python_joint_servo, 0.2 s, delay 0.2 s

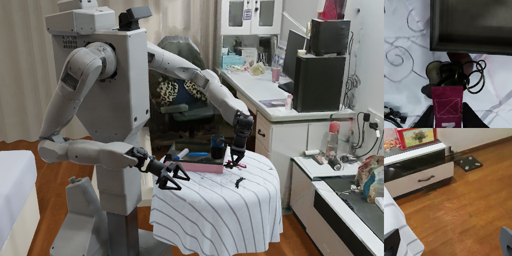R joints 32 -3 -3 126 -5 -25 0, 439 -254 118, 93 -2 -36, -2 -100 0, 89. L joints 57 39 -80 -85 -20 -32 81, 553 127 59, -19 -4 -98, -22 98 0, 25. Camera 964 -1594 876, -32 88 -34, 94 34 0
right.servo_j([0.553, -0.054, -0.057, 2.192, -0.081, -0.441, -0.006])
right.gripper.move(0.089)
left.servo_j([1.004, 0.677, -1.399, -1.488, -0.342, -0.553, 1.420])
left.gripper.move(0.025)

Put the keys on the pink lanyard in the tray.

left.servo_j([1.063, 0.699, -1.415, -1.524, -0.298, -0.533, 1.441])
left.gripper.move(0.000)
